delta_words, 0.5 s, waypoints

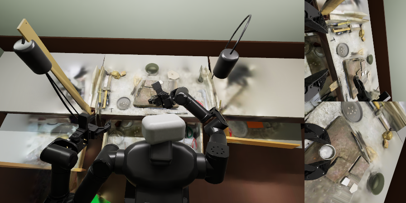R -10 1078 646, -35 76 54, 83 -1 55, 41. L -302 925 420, 26 56 79, 95 1 -32, 92. Camera 1151, -1 87 50, 100 1 0

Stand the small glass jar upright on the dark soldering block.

R down 7 near 1 tipaway 0 close 10
